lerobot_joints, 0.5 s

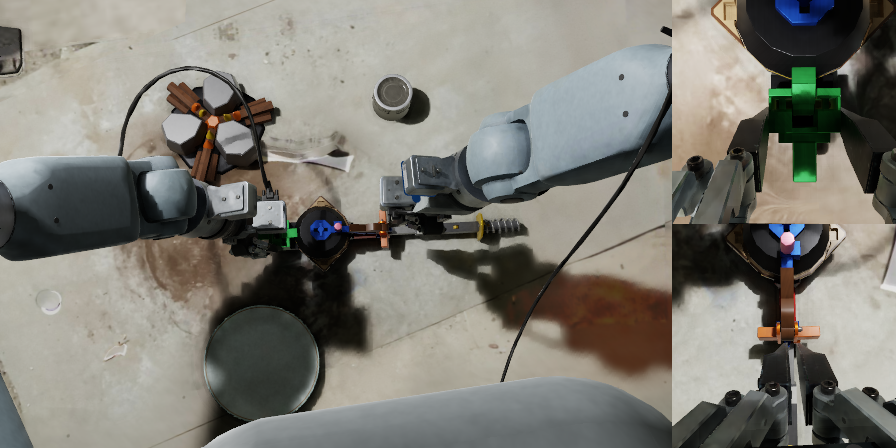R joints 21 64 -122 91 68 -5 -3, 341 -102 95, 2 35 -93, 100 -8 -1, 7. L joints -6 -64 109 -74 -50 1 15, 355 75 33, -3 -43 -90, -100 9 0, 42. Camera 117 19 1204, 20 -3 -98, -14 -99 0
{"right_j1.pos": 20.7, "right_j2.pos": 64.1, "right_j3.pos": -121.7, "right_j4.pos": 91.4, "right_j5.pos": 67.9, "right_j6.pos": -4.7, "right_j7.pos": -3.1, "right_grip.pos": 7, "left_j1.pos": -5.8, "left_j2.pos": -63.7, "left_j3.pos": 108.7, "left_j4.pos": -74.0, "left_j5.pos": -50.3, "left_j6.pos": 1.2, "left_j7.pos": 14.5, "left_grip.pos": 42}

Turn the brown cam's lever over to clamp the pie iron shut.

{"right_j1.pos": 20.7, "right_j2.pos": 64.0, "right_j3.pos": -121.8, "right_j4.pos": 91.6, "right_j5.pos": 67.9, "right_j6.pos": -4.8, "right_j7.pos": -3.1, "right_grip.pos": 3, "left_j1.pos": -5.8, "left_j2.pos": -63.7, "left_j3.pos": 108.7, "left_j4.pos": -74.0, "left_j5.pos": -50.3, "left_j6.pos": 1.2, "left_j7.pos": 14.5, "left_grip.pos": 0}
